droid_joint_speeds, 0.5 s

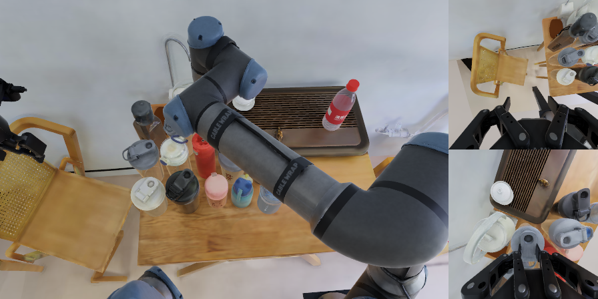R joints -49 -111 -79 -80 90 110, 573 14 223, 0 0 -100, -94 -35 0, 34. L joints -51 -78 -96 -96 90 47, 397 447 354, 0 1 -100, -14 -99 -1, 87. Camera 63 13 997, 45 -3 -89, -7 -100 0

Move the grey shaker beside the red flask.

[0.00, 0.00, 0.02, -0.03, 0.00, 0.00, 0.45, 0.00, 0.00, 0.00, 0.00, 0.00, 0.00, 0.00]
